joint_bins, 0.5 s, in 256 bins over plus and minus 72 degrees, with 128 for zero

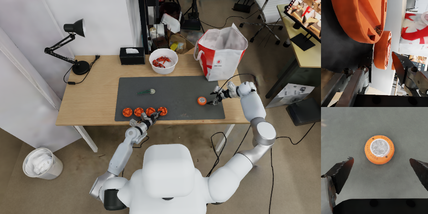R joints 23 39 -69 46 52 -6 -68, 650 -345 63, 27 58 -77, 90 -43 0, 88. L joints 51 -65 -4 -104 -118 11 -33, 569 8 24, 70 -61 -38, 28 -25 93, 32. Camera -110 22 1262, 51 -1 -86, -4 -100 -1

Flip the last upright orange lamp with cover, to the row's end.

128 128 128 128 128 128 128 222 128 127 127 128 129 129 127 80
